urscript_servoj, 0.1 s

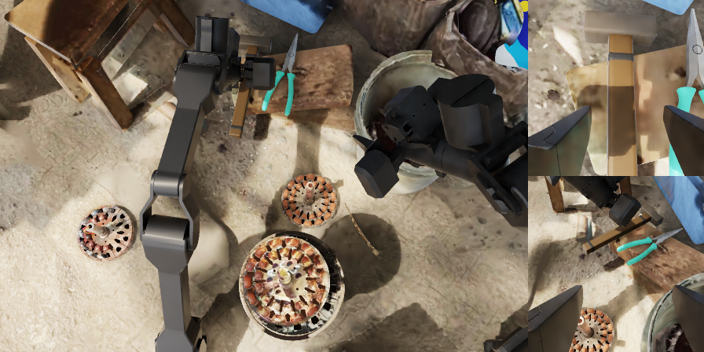R joints 36 95 112 -55 -9 -6, 348 -26 359, 54 58 -61, 73 -68 -1, 57. L joints -8 131 123 -45 6 -4, 576 210 149, 57 -18 -80, -15 -98 12, 46. Camera 75 86 980, 30 8 -95, 2 -100 -8
servoj([0.6277, 1.6628, 1.9527, -0.9589, -0.1611, -0.1092]) # right
rq_move(85) # right
servoj([-0.1435, 2.2820, 2.1398, -0.7939, 0.0972, -0.0624]) # left
rq_move(119) # left

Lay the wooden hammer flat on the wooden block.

halt
